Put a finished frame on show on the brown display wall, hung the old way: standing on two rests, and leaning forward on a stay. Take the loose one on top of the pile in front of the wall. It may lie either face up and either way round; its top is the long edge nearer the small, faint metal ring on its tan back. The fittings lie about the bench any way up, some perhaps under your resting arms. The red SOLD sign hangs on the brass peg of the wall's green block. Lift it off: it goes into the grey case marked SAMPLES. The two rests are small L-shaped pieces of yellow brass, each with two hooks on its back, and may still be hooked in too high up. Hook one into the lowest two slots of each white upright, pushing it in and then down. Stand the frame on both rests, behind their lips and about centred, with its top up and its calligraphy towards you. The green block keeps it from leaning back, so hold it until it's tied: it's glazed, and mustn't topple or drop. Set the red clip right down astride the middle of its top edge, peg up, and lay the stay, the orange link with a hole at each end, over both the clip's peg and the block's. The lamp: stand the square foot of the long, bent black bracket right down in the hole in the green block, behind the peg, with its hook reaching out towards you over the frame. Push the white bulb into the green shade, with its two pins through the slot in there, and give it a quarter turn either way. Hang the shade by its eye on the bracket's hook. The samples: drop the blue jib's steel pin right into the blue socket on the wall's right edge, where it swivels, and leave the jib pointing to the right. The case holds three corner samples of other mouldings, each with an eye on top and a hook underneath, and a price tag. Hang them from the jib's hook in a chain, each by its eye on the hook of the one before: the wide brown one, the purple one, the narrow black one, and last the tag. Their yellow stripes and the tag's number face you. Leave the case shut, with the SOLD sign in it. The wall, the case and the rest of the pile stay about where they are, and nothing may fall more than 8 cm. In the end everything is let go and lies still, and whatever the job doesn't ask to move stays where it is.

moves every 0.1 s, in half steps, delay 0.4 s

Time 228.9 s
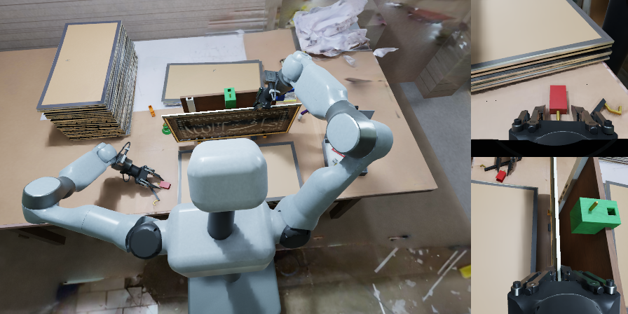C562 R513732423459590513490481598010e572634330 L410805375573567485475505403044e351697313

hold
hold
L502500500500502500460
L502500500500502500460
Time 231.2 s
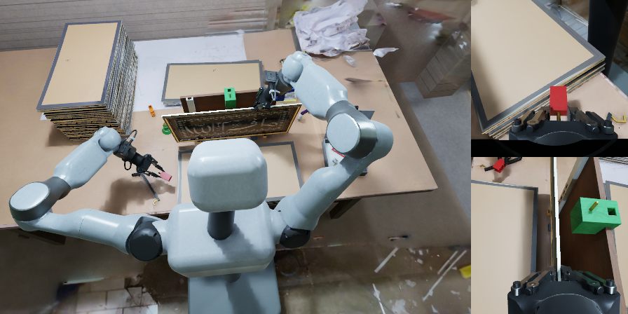C562 R513732423459590513490481598010e572634330 L418783378562576484452522415028e350692306

L544436525527530508490e517458517
L548434526527528508490
L548434524527528508490
L550434526527530506490
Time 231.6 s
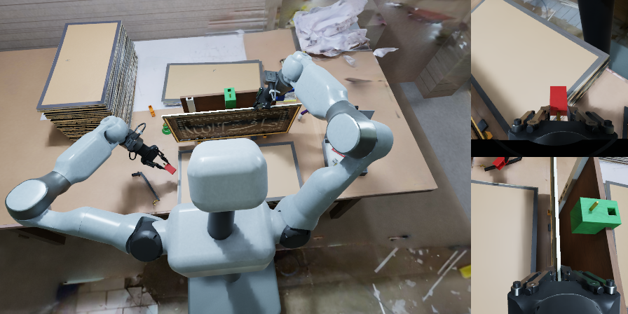C562 R513732423459590513490481598010e572634330 L426771382555583487434533432028e352686308

L552432528527528506490
L554430530527528506490
L559428532529528506490
L561426535531526506490
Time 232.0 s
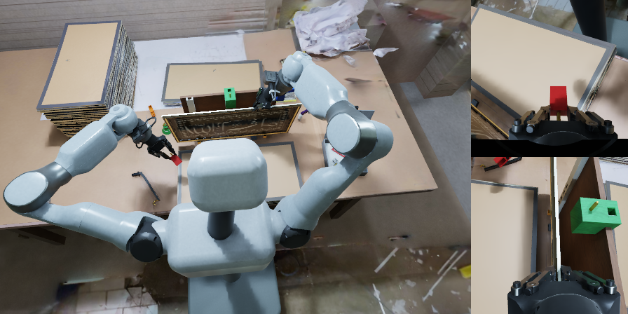C562 R513732423459590513490481598010e572634330 L436757387548588493420540455028e355678312

L563426535531526506490e522478528
L567426537531524506490e525482532
L571426539531522506490
L577426540533518506490
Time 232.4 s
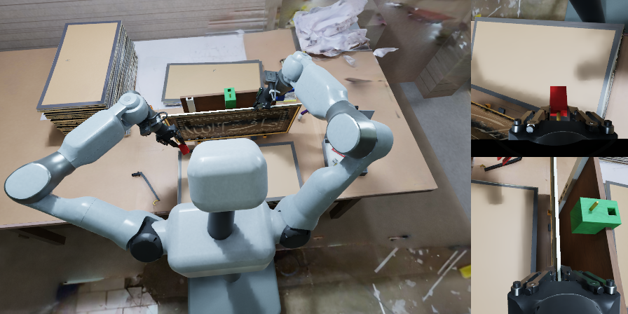C562 R513732423459590513490481598010e572634330 L448743393543590501411542480028e360670317

L577428540537514507490
L577436538537508509490
L577442534537504509490
L570454529535498511490
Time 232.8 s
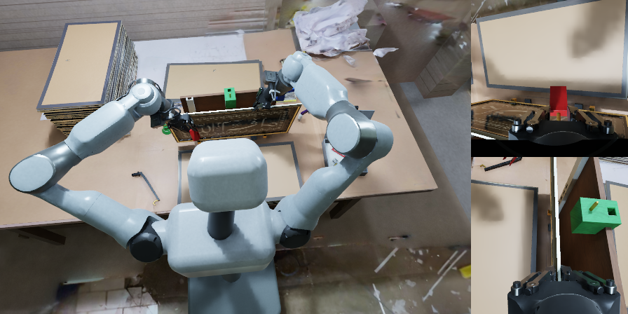C562 R513732423459590513490481598010e572634330 L461728401539591515408539505028e366665322

L564464523533494512490
L541480511521498508490
L537484511519494509490
L544478523529488512490
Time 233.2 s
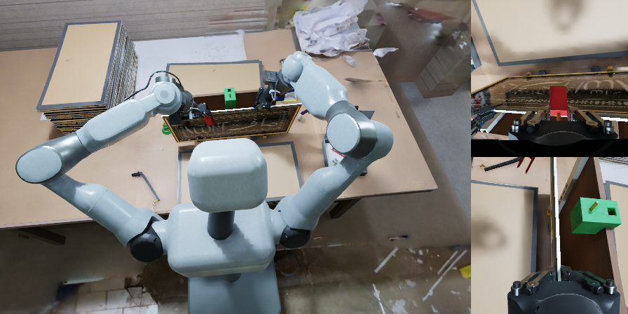C562 R513732423459590513490481598010e572634330 L476715410534586538406530517028e375656327

L549486512529486518490
L541492511527480518490
L537496511525480518490
L531500508521482516490
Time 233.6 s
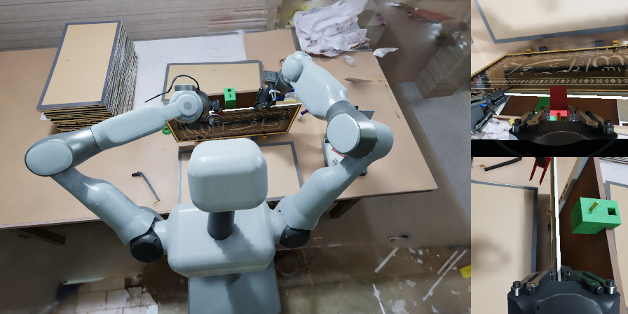C562 R513732423459590513490481598010e572634330 L486710415525579556403520516028e386648329

L519498507515486511490
L511504507511492507490
L505510510508494505490e527504518
L503514508504494504490e522506520
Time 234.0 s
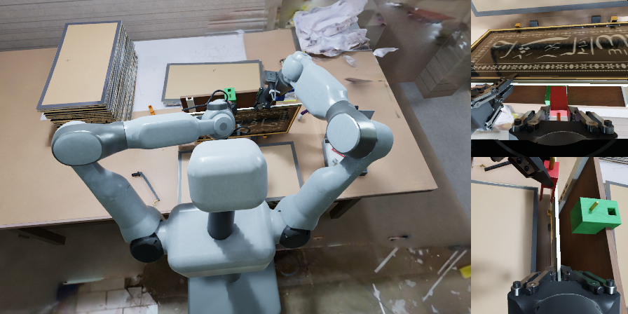C562 R513732423459590513490481598010e572634330 L494709418507568573400505504028e405638332

L508514503502496502490
L506508504504496502490
L502508506504498504490
L502508506502498504490
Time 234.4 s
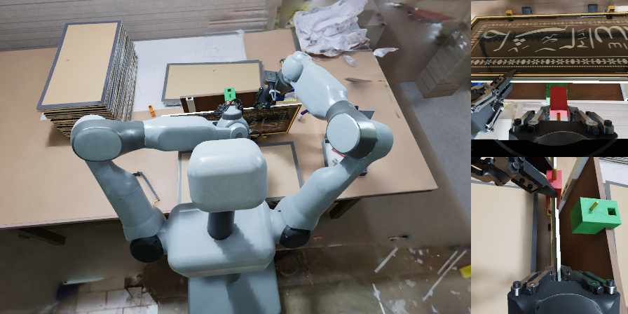C562 R513732423459590513490481598010e572634330 L496710419498563578400500498028e416636334

L502510504502496502490
L502508504
L498504504e503508512
L498500504e499506510
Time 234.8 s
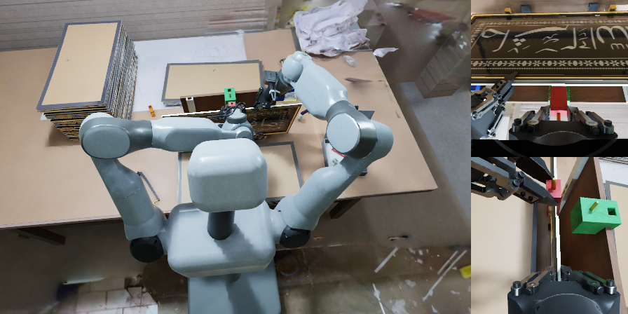C562 R513732423459590513490481598010e572634330 L497711420496561579400498496028e420636336

hold
hold
hold
hold
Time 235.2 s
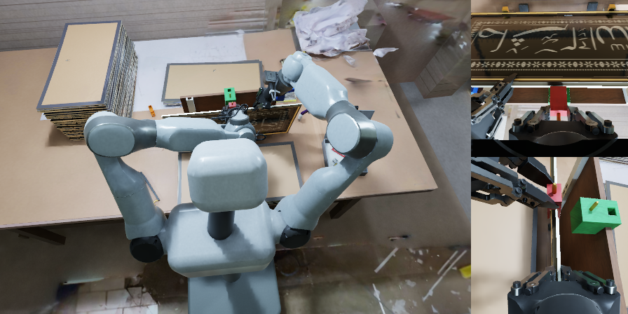C562 R513732423459590513490481598010e572634330 L497713421494560580400498495028e422636337

L498502502
L496506504
L496506504502500500490
L496506502
L498504500
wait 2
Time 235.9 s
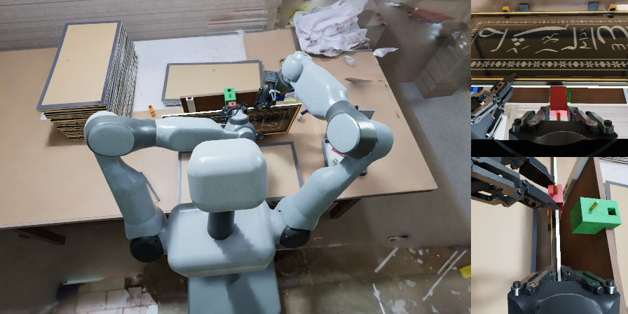C562 R513732423459590513490481598010e572634330 L497713421494560580400498495028e421637338

L500506502
L500510502
L498512502
L498512502
L500510502
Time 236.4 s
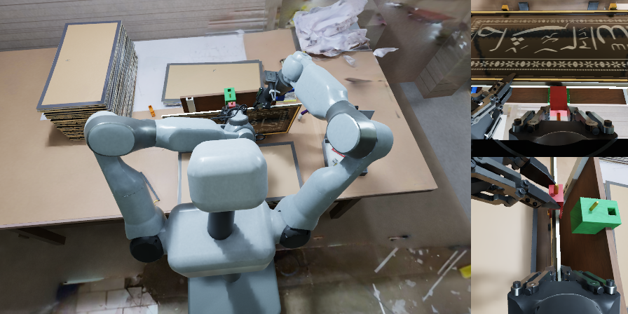C562 R513732423459590513490481598010e572634330 L497713421494559580400498494028e421637338

L500510502
L498510502e497512516
L498512500e497512516
L500512500
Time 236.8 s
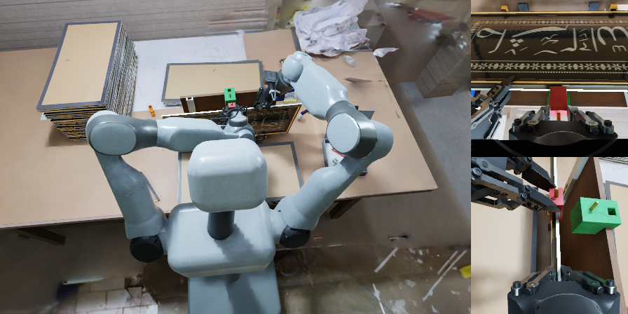C562 R513732423459590513490481598010e572634330 L497715422494559580400498494028e422637339

L500508500
L500510500
L500510502
L500512502
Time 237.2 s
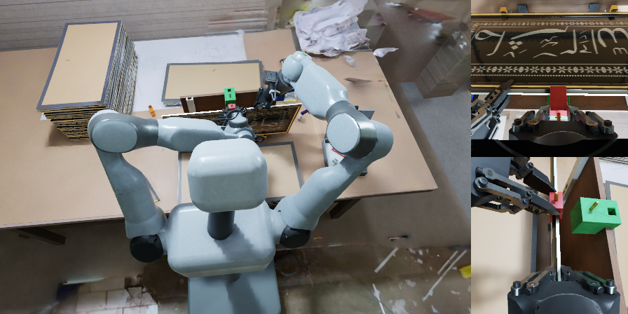C562 R513732423459590513490481598010e572634330 L497717422494559580400498494028e422639341

L498512502
L498512502
L500510502e499512514
L500510502e497512516
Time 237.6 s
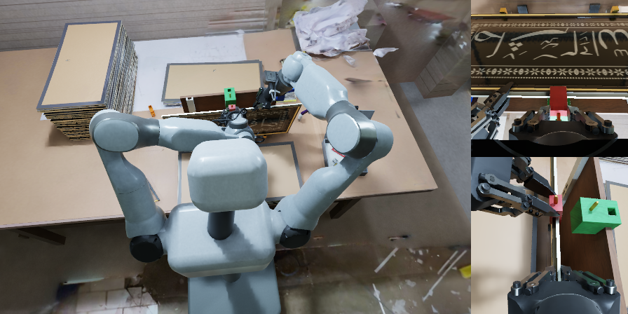C562 R513732423459590513490481598010e572634330 L497719423494559580400498494028e422640342

L500510500
L498508500
L498508500
L498506500
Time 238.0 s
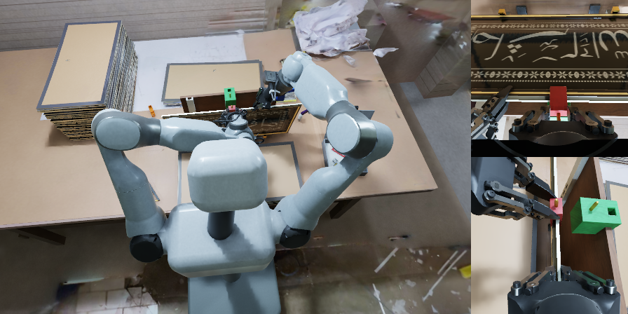C562 R513732423459590513490481598010e572634330 L497721423494559580400498495028e422641343

L498506500
L498506500
L498506498
L500500500
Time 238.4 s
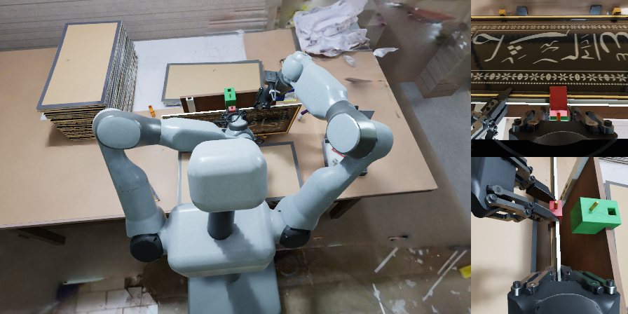C562 R513732423459590513490481598010e572634330 L497722423495559580400498495028e422642344

hold
L500498498
hold
L500498498500500500514
L500498498500500500512
L500498498500500500510
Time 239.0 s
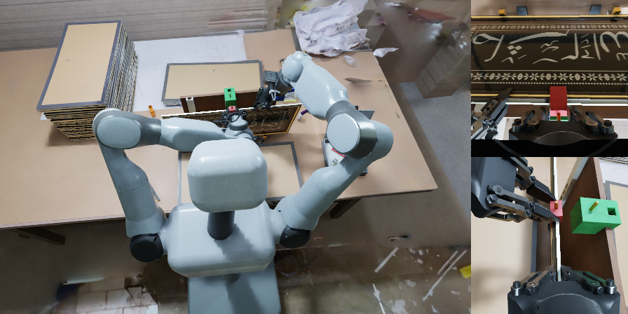C562 R513732423459590513490481598010e572634330 L497722424495559580400498495028e422642344

hold
hold
hold
L500498500e494508506
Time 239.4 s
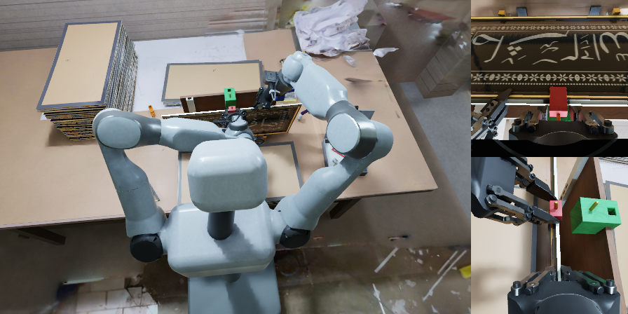C562 R513732423459590513490481598010e572634330 L497722423494559580400498495037e422642344

Le493508509
L498478472
L496452444500500498500
L478448472500498494500
L455458511497496492500e447486462
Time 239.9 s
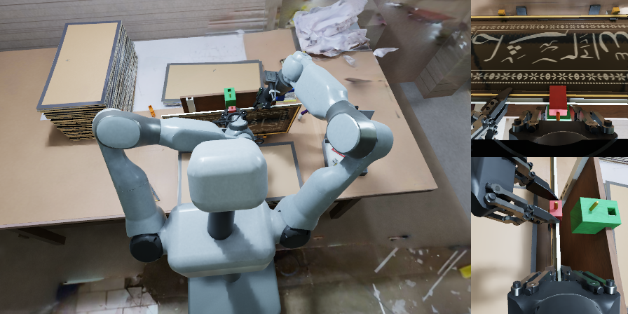C562 R513732423459590513490481598010e572634330 L497722423494559580400498495038e421642344

L442464528497494490500e441492460
L438466533497494490500
L436478533495496490500
L434480535495496488500
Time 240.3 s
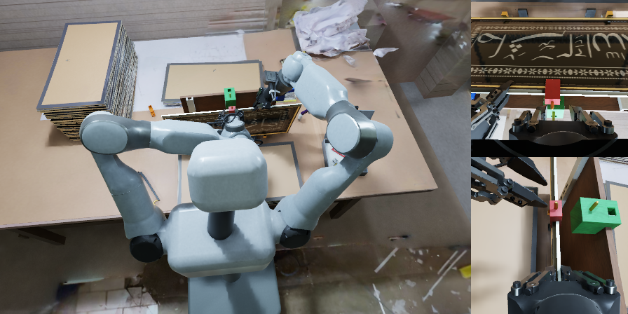C562 R513732423459590513490481598010e572634330 L494714417495561579400500494038e415640340

L462488523497496492500
L460494525498496494500e471506484
L446498530495498492500e456512479
L427492538495496488500
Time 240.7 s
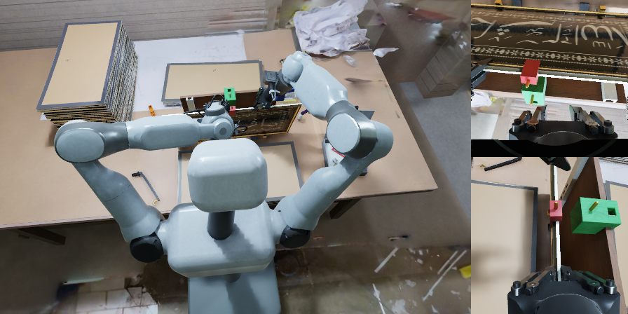C562 R513732423459590513490481598010e572634330 L481708423498563577401507491038e403640334

L458496523498498494500
L458502523496498494500
L448506530493500492500
L429506540493496488500
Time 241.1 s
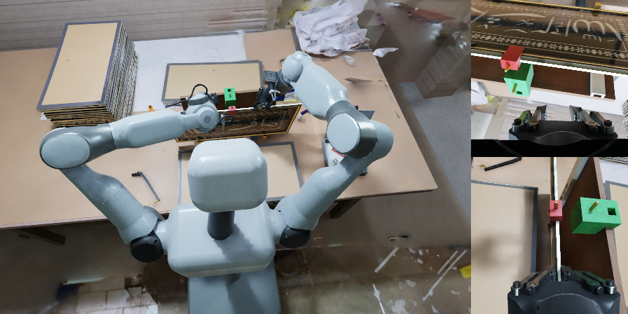C562 R513732423459590513490481598010e572634330 L472707429500566575401513489038e394643330

L458506523496496494500
L456508525496496494500e481512489
L446512530495500492500e473518488
L425512538493496490500
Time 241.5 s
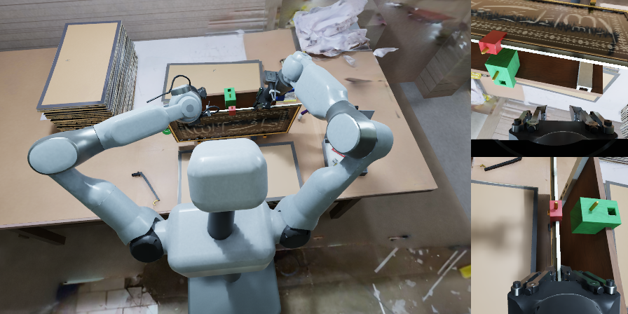C562 R513732423459590513490481598010e572634330 L462707434504569573402518489038e385648328

L454508524496498496500
L458514525498498496500
L448522530496500494500
L428528536491496493500
